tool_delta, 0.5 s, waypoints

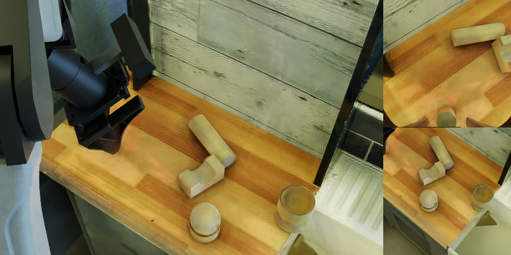R -128 600 459, 47 86 18, 35 0 -94, 57. Camera 633, 0 79 62, 100 0 0

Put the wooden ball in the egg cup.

R501500496500499500498
